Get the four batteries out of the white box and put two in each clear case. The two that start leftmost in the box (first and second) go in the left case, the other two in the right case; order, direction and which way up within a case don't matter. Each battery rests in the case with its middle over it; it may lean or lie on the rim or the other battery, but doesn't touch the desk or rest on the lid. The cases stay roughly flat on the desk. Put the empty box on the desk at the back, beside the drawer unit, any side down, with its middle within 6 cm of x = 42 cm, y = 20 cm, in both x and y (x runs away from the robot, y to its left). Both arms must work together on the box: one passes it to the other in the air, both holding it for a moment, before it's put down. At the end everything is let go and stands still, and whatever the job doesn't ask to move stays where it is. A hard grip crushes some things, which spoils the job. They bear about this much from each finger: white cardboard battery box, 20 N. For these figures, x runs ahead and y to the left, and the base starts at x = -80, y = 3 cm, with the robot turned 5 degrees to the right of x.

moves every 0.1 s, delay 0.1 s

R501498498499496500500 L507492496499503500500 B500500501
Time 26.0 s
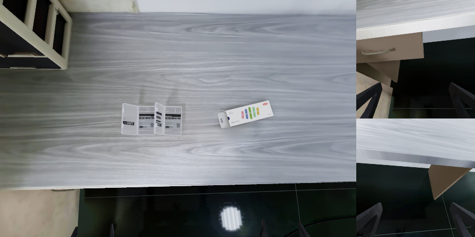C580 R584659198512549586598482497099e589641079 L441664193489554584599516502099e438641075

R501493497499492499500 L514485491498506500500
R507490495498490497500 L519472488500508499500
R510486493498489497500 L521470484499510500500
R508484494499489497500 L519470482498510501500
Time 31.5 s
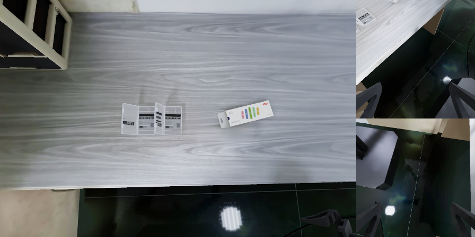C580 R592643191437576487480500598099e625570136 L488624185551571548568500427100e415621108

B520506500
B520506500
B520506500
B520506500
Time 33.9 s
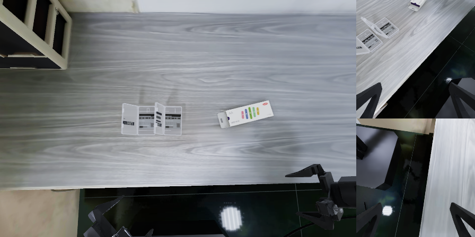C580 R585643220437576487480500598099e618570165 L480624214551571548568500427100e407621137

B520506500
B520506500
B520506500
B519506500
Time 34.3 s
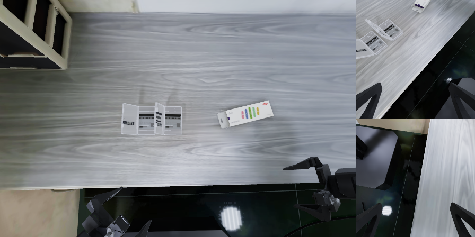C580 R584643225437576487480500598099e617570170 L479624219551571548568500427100e406621142

B519506500
B519506500
B520506500
B520507500
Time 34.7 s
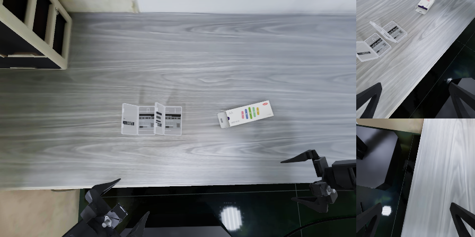C580 R582643230437576487480500598099e615570174 L478624224551571548568500427100e405621146

B520507500
B520507500
B520506500
B520506500
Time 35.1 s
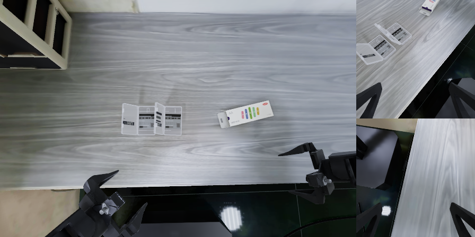C580 R581643235437576487480500598099e614570179 L477624229551571548568500427100e403621151

B520506500
B520506500
B519506500
B519506500
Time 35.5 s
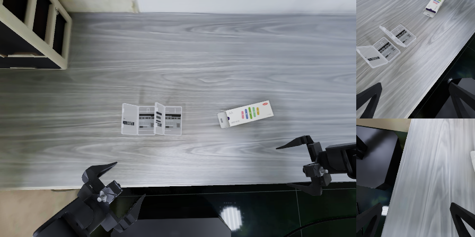C580 R580643240437576487480500598099e613570184 L475624233551571548568500427100e402621156

B519506500
B519506500
B520506500
B520506500
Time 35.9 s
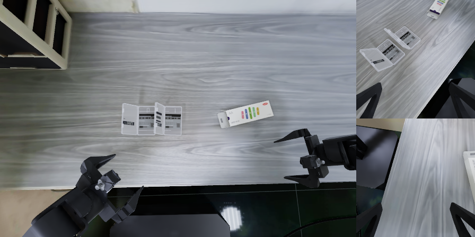C580 R579643244437576487480500598099e612570189 L474624238551571548568500427100e401621161

B520506500
B520506500
B520506500
B520506500
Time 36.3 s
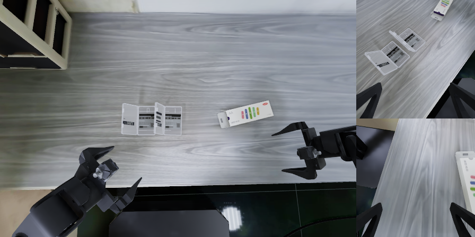C580 R577643249437576487480500598099e610570194 L473624243551571548568500427100e400621166

B520507500
B520507500
B520507500
B520506500
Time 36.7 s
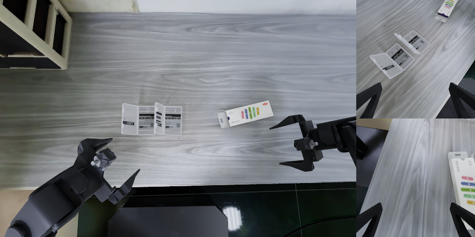C580 R576643254437576487480500598099e609570199 L472624248551571548568500427100e398621171

B519506500
B519506500
B519506500
B520506500
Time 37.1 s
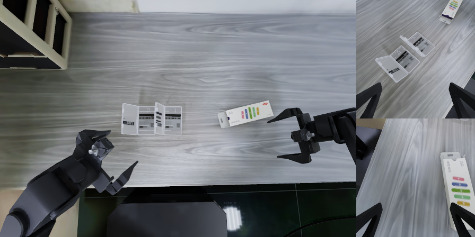C580 R575643259437576487480500598099e608570204 L470624253551571548568500427100e397621176

B520506500
B520506500
B520506500
B520506500
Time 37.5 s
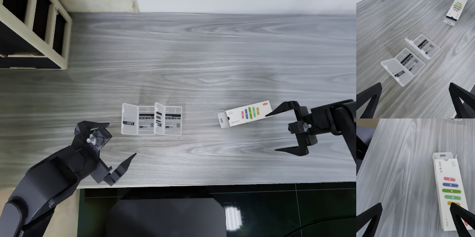C580 R574643264437576487480500598099e607570208 L469624258551571548568500427100e396621180

B520506500
B520506500
B515505500
B510504500
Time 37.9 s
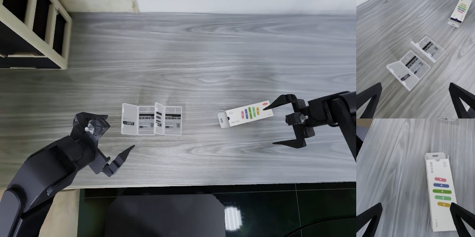C580 R572643269437576487480500598099e606570213 L468624262551571548568500427100e395621185

B505503500
hold
hold
hold
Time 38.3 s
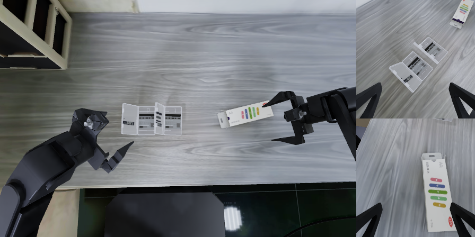C580 R572643270437576487480500598099e604570215 L467624264551571548568500427100e394621187

R501503506500500500491
R503506511500499500491
R505510517500499499489
R506510518500499499495
R508509516
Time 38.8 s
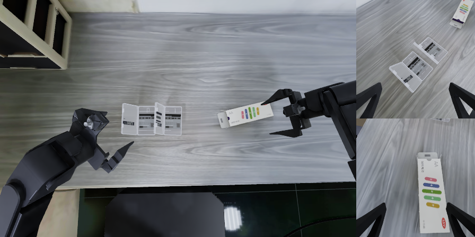C580 R572645274435575486477499597086e599569220 L468624264551571548568500427100e394621187

R509508513
R508506511
R507504508499501498500e481498513
R505503507e481498512
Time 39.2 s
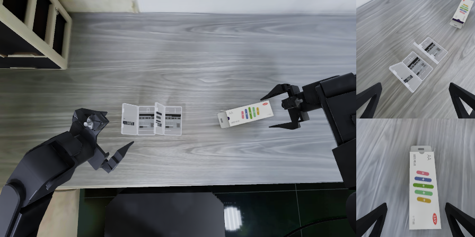C580 R573647279436575485477499597085e590570226 L467624264551571548568500427100e394621187

R506503507
R505504507500500499500
R505505507
R504506505
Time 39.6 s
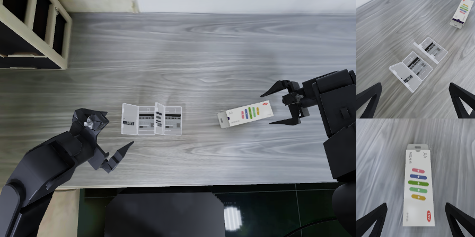C580 R574647282435575484475499597085e583570230 L467624264551571548568500427100e394621187

R504506501
R505506497
R505505496
R503505497
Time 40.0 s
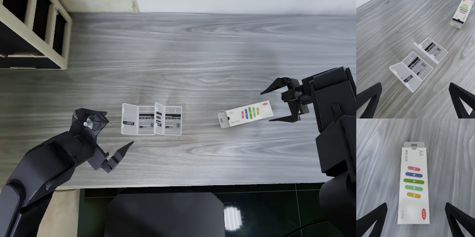C580 R574648284437576485476499597085e578571232 L467624264551571548568500427100e394621187

R502504497
R502504498
R500502499
hold
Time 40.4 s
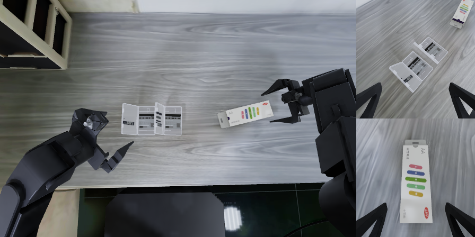C580 R575649283437576485476500597085e578572232 L467624264551571548568500427100e394621187

hold
hold
R499503500500499500495
R499506500500499500495
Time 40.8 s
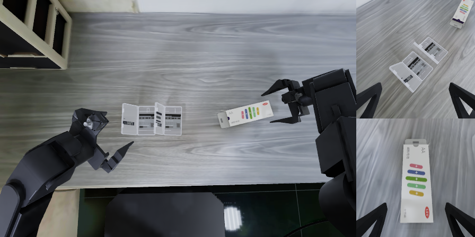C580 R575649283437576485476500597084e578572233 L467624264551571548568500427100e394621187

R500507500
R501504499
R501507501e494506502 Le500503500
R501505500 L500505498
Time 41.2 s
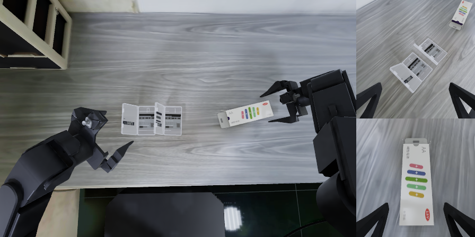C580 R574650283437576484476500597080e576573233 L467623264551571548569500427099e394621188

R503508501e495507501 L500504499
R501504502 L499504499
R503508502e496507501 L500503500
R500505502 L499504499
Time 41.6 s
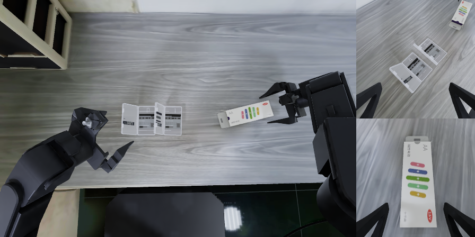C580 R575652282437576484476500597080e575574234 L468623264552571548569500427099e394622188

R500507502 L500503500
R500504502501500500495 L499503499
R500506502501500500495
R500504502 L499502499
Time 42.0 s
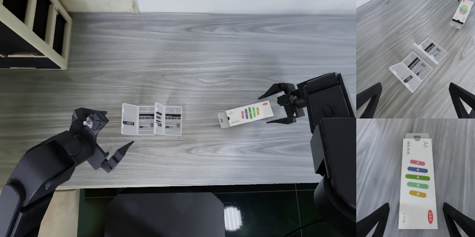C580 R575654282437576484475500597077e574576234 L468623264551571548569500427099e394623189

R500506501
R500507500
R501506499
R501504500 L501502500
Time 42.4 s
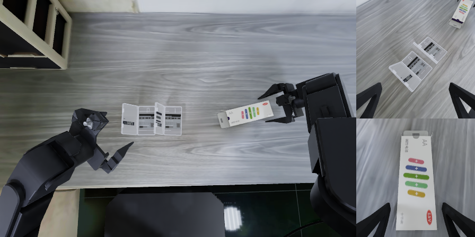C580 R574655283437576485476499597075e573577234 L468623264551571548568500427099e394624189

R501502500 L500504500
L499503500
L499503500
L499503500
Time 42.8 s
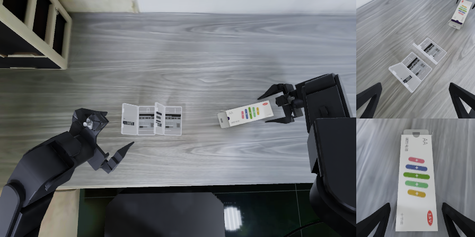C580 R575655283437576485476499597075e573578234 L468623264552571548568500427099e394624189

L499503500
L499503500
L499503500
L500502500
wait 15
R500501500500500500495
R500501500500500500495
R500501500500500500495
R500501500500500500495
R500501500500500500495
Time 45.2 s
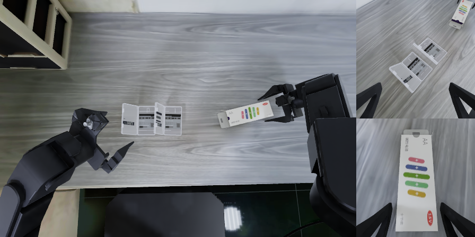C580 R574655283437576485476499597069e573578234 L468623264552571548568500427099e394624189

R500501500500500500495
R500501500500500500495
R500501500500500500495
R500501500500500500495
